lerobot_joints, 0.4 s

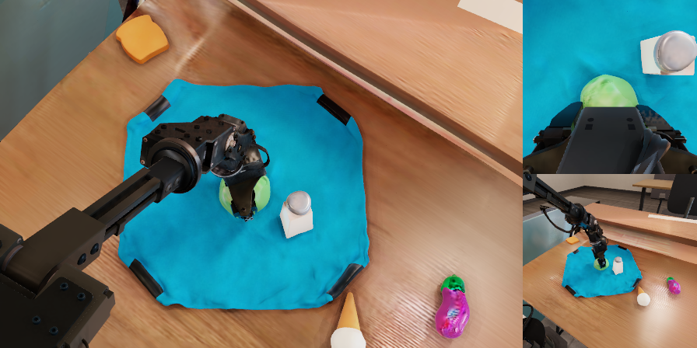R joints 10 13 24 -8 45 49, 320 45 39, 12 -8 -99, -55 -83 0, 52. Camera 124 -149 754, 29 24 -93, 63 -77 0
{"j1.pos": 10.0, "j2.pos": 12.9, "j3.pos": 24.5, "j4.pos": -7.5, "j5.pos": 44.6, "j6.pos": 48.8, "grip.pos": 93}

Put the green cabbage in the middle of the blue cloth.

{"j1.pos": 10.0, "j2.pos": 14.5, "j3.pos": 24.8, "j4.pos": -7.9, "j5.pos": 43.5, "j6.pos": 49.2, "grip.pos": 100}
